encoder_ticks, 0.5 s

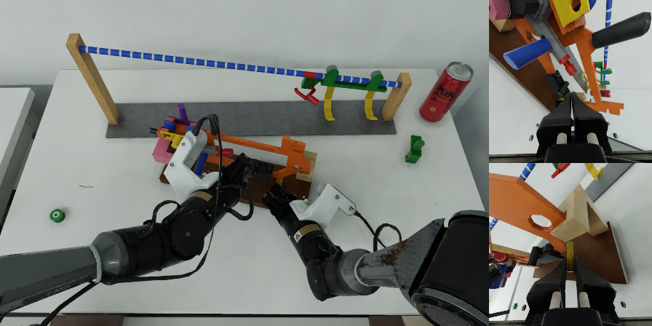R joints 54 108 -27 40 -52 42, 305 -61 53, 84 30 -46, -14 -69 -71, 10. L joints -56 91 -43 -68 -25 -25, 306 10 138, 75 -39 -53, 32 -49 81, 0. Camera -4 -7 705, 50 2 -87, 1 -100 -1
2658,3275,1738,2504,1457,2526,10,1408,3085,1558,1273,1765,1762,0

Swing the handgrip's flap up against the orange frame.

2661,3264,1700,2534,1524,2500,0,1582,2924,1580,1457,2057,1747,0
